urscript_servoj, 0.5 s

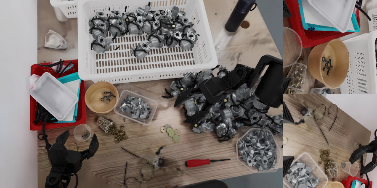R joints -85 -76 91 -121 -47 17 64, 349 -121 188, -19 67 -72, 96 28 0, 59. L joints 35 24 23 -146 25 52 -17, 382 265 70, 77 -27 -58, -34 -94 0, 101. Camera 162 69 999, 33 -7 -94, -21 -98 0
servoj([-1.4920, -1.3204, 1.5813, -2.1101, -0.8155, 0.2919, 1.1110]) # right
rq_move(114) # right
servoj([0.6145, 0.4217, 0.4073, -2.5537, 0.4278, 0.9103, -0.2939]) # left
rq_move(17) # left

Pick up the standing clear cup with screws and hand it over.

rq_move(113) # right
servoj([0.5836, 0.4299, 0.3754, -2.5269, 0.4182, 0.9069, -0.2823]) # left
rq_move(19) # left
